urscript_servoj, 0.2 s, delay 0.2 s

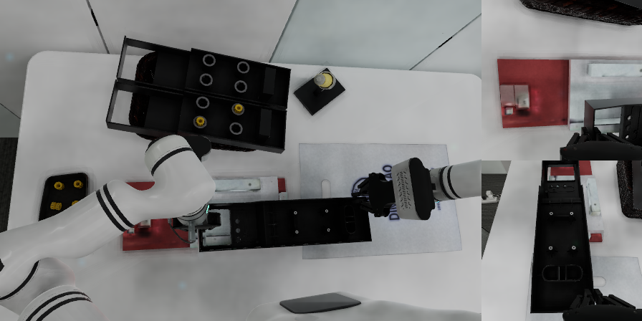R joints 19 86 -114 -108 -112 -81 129, 232 -154 105, -1 39 -92, 100 3 0, 3. L joints -30 -86 -57 -111 -67 95 120, 180 187 102, -17 -11 -98, 3 -99 10, 5. Camera 148 208 858, 22 -14 -97, -4 -99 14
servoj([0.3286, 1.5027, -1.9816, -1.8785, -1.9506, -1.4224, 2.2518]) # right
rq_move(243) # right
servoj([-0.5193, -1.5025, -0.9883, -1.9287, -1.1611, 1.6589, 2.0966]) # left
rq_move(234) # left

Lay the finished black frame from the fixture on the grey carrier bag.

servoj([0.1674, 1.3765, -1.8811, -1.8125, -1.8165, -1.3939, 1.9939]) # right
rq_move(255) # right
servoj([-0.6691, -1.7000, -0.9220, -1.9294, -1.0927, 1.7352, 1.8766]) # left
rq_move(255) # left
